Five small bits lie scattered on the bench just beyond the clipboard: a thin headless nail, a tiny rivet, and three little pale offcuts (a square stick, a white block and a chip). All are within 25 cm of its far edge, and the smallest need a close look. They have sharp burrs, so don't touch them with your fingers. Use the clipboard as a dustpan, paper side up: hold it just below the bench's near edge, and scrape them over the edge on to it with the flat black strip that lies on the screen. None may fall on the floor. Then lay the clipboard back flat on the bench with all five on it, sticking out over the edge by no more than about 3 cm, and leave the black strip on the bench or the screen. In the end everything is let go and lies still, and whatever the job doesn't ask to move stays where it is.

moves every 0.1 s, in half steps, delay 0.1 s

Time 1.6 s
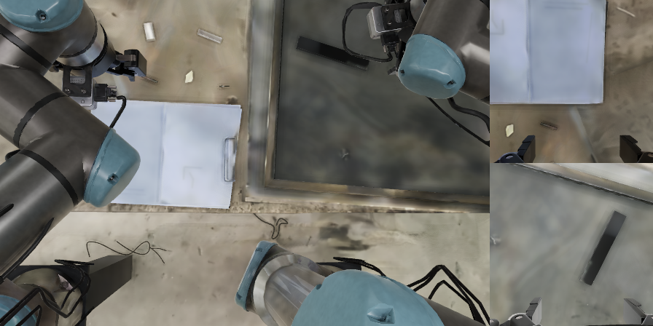C579 R589677335508599508488493599087 L461681318500600509400500500088

R507642559486564516500 L607640521483500501500
R507626555492542512500 L593620519489500501500
R507600542496524507500 L569592515
R506576534499512504500 L553568511
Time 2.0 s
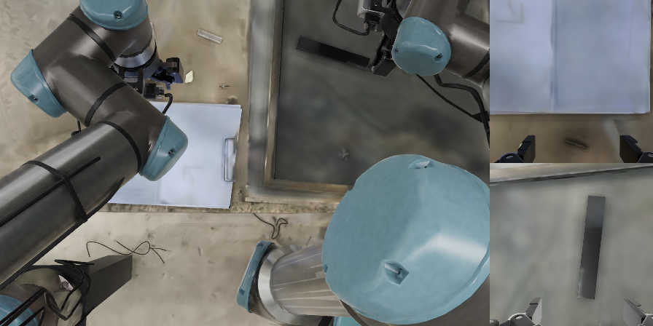C579 R589695343501600500519499598087 L474699321500600501400500500088

R503548522 L534542507
R501528515 L521524505
R501514509 L511512504
R500506506 L508506503
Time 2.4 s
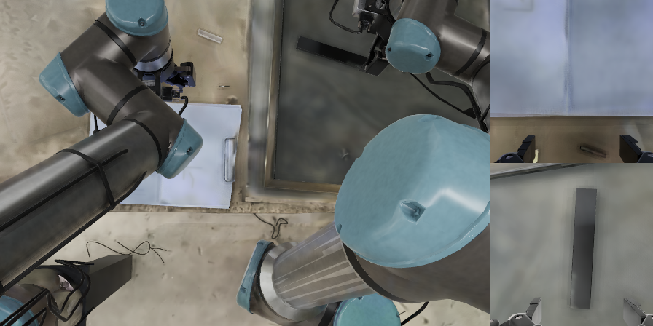C579 R590702346500600500522500597087 L479705322499600500400499500088

R501502504 L504502501
hold
hold
hold
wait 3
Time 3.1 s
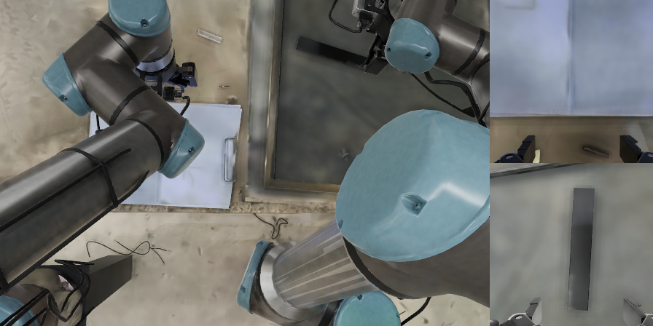C579 R590702346500600500522500597087 L479705322499600500400499500088

hold
R498506499500500500462 L500512500500500500462
R498512499500502500462 L500524500500500500462
R498526499500504500462 L500540500500500500462
R499538497498506499490 L498554499
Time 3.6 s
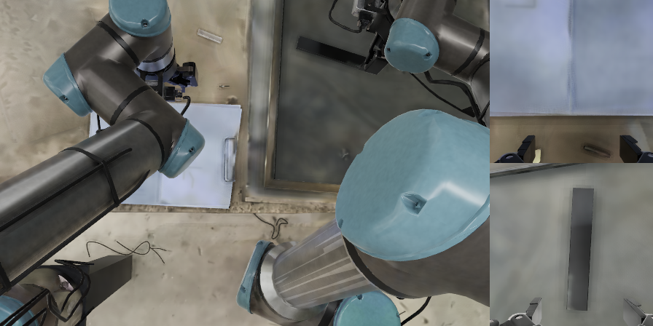C579 R590703347500600500523500597082 L480706322500600500400500500081

R497548497498508499473 L498552499500500500476
R497550497498508499489 L498548499500500500491
R499546496 L498538493
R499540496 L498530487
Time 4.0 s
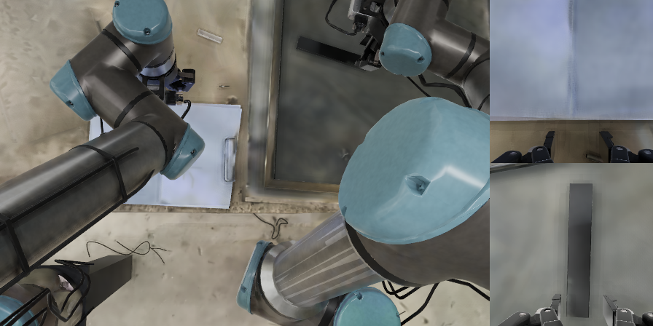C579 R590707347500600500525500597049 L480712323500600501400500500050

R499532496 L496520467
R499528496 L496514448
R499524497 L497508434
R499520497 L498502425500498500500
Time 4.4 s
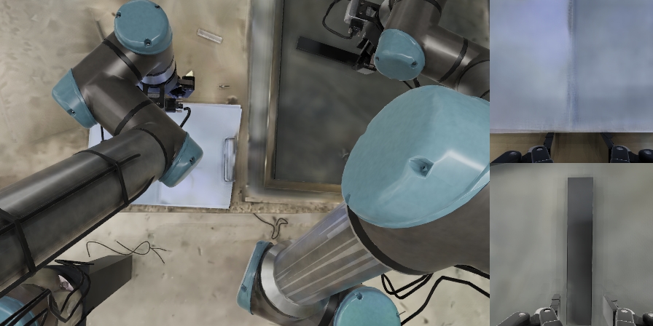C579 R590711347500600500527500596050 L480715319500600500400500500050

R499514497 L498502432
R499510497 L497500440
R499506496 L497500459
R499504496 L496500473
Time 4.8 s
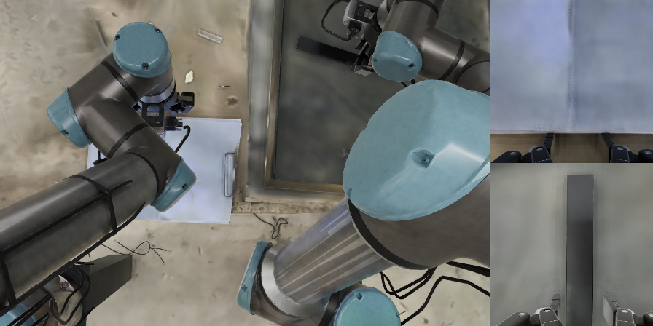C579 R590713347500600500527500596050 L479715311500600500400500500050

R499504496 L497500484
L499500491
L499500496
hold
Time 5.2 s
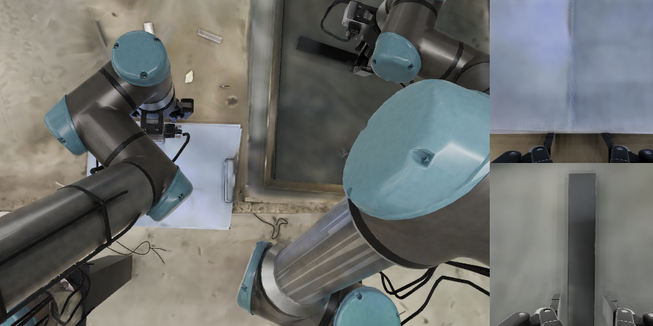C579 R590714346500600500527500596050 L479715309500600500400500499050

hold
hold
hold
R499498502500500500460 L499488504
R499498502500500500460 L500474506
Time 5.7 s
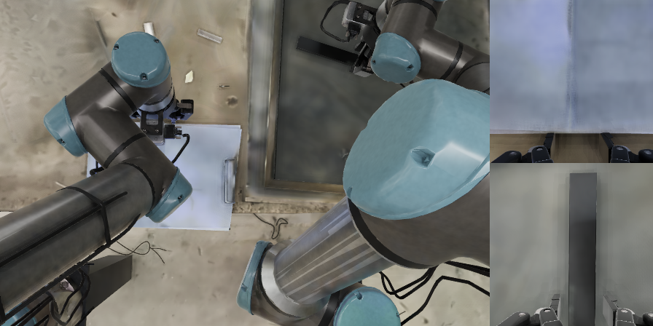C579 R590714346500600500527500596050 L479715308500600500400500499050

R499498502500500500460 L499448508508508507500
L499426508516516514500
R501498503500500500461 L501418496524524523500
R501498503502500501471 L501416484530530529500
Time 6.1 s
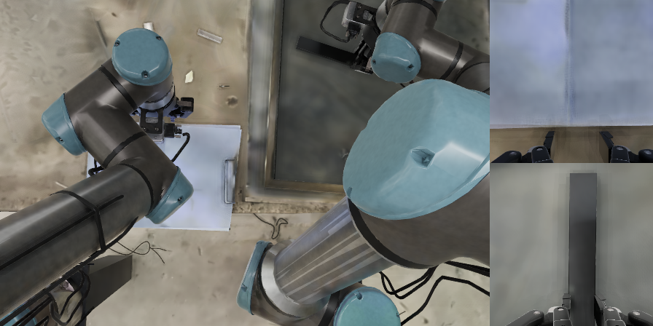C579 R590714346500600499527501596029 L479710309497600503400497502050

R502500501502500501471 L505428460537538535500
R500500500500500500471 L504442438542542539500
R500486500 L505458409550550546500
R501472498 L508468389558558553500
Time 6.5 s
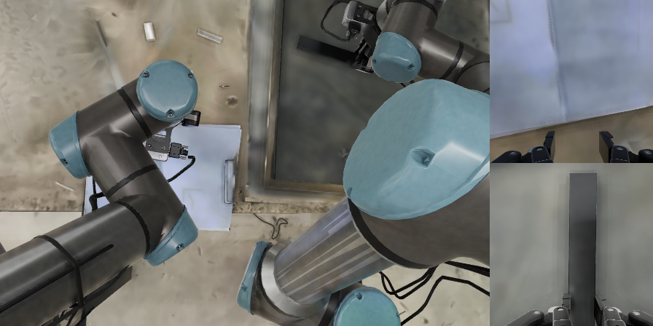C579 R590713346500600500527500596029 L479701305485597518403482515050

R497444497 L509476372564564560500
R496420499500502500490 L510478364569568563500
R484414490500510500490 L511480360571572564500
R473416485501516498490 L512480358573574565500
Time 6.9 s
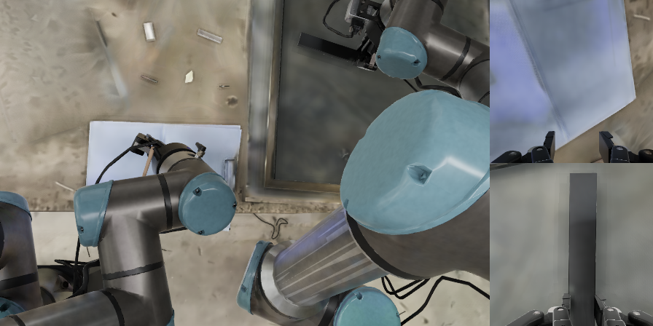C579 R589708346500600499527501596029 L480699289470583546417453530050

R454436474501524498490 L510480358573574565500
R439454467501528498490 L508480355573574565500
R411478451499538497490 L508480357571574564500
R388496437498546499490 L505482358572572562500
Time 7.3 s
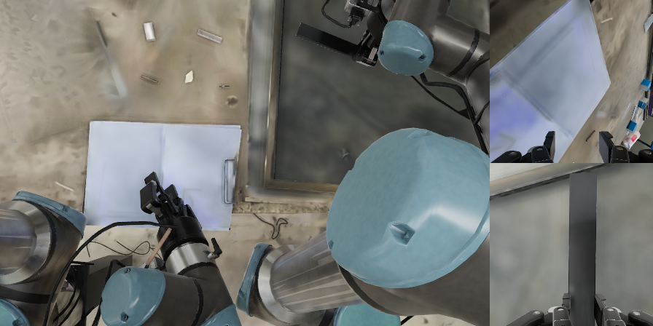C579 R585700344500600500535500594029 L482697271469556576445424534050

R362508422498554499490 L502486368565566558500
R343516414498562499490 L501492376563562553500
R331520405499566497490 L501504391556554548500
R324524401499568497490 L501516403551550544500
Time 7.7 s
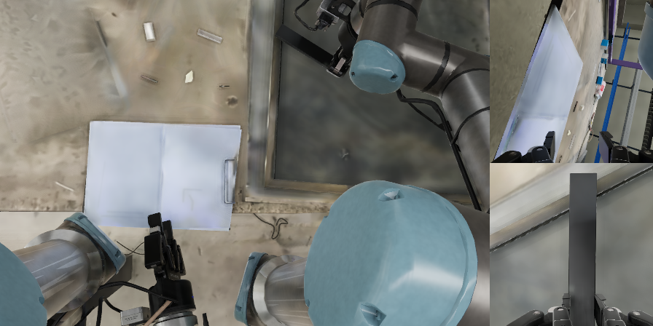C579 R569700336501600499555501584029 L482696254483526595475406522050

R326524402499568497490 L498534423544544538500
R330524403499566497490 L499548439539538534500
R350520414499558497490 L499568460528528524500
R367518424499548497490 L498586476518518516500
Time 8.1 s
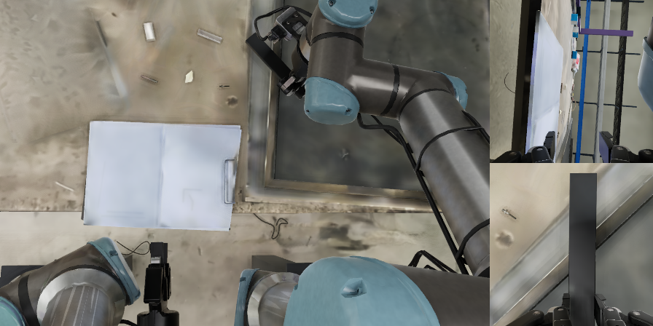C579 R548703324501600498576500565029 L482699244499506600494400506050

R398514440499534497490 L496588499509510510500
R422512455498520499490 L497586516505504504500
R449508468500512500490 L499564542
R470504482 L501544561
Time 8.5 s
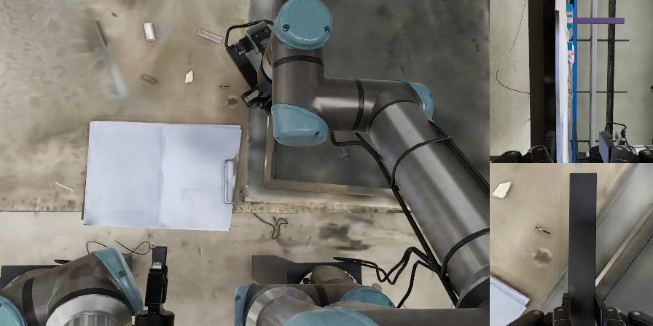C579 R535705317502600497585500552029 L482709243505501600499400501050

R485502489 L502526568
R492500493 L502514568
R495500496 L503508560
L502504551
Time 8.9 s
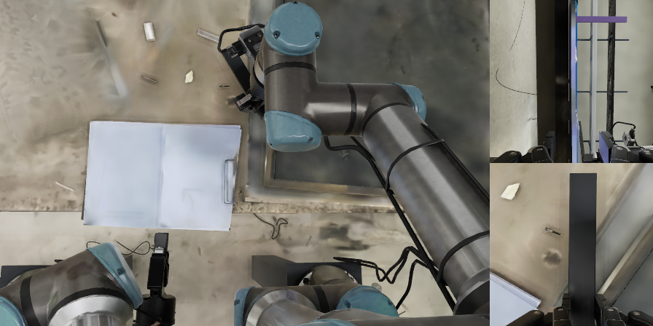C579 R532705315501600498586500551029 L482714250505500600499400500050

L501502536
L501500523
L500500513
L499500508
